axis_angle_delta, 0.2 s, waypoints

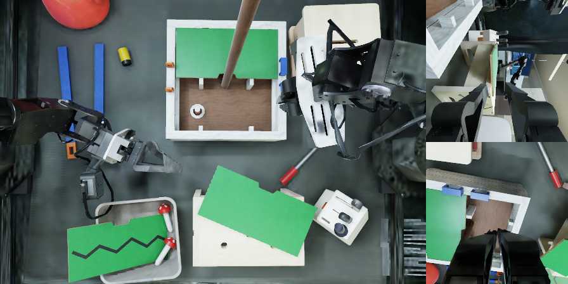R 80 -129 189, 0 17 -99, -98 -17 -3, 0. L -31 53 144, -45 -89 -5, -3 -4 100, 24. Camera -2 3 701, 3 -3 -100, 0 -100 3

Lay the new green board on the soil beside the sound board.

right position: 0.1 -0.2 -1.1; rotation: -0.82 0.45 -0.35 1.8
left position: 0.0 0.2 -0.6; rotation: -0.64 -0.13 -0.76 0.1; gripper: 2.4
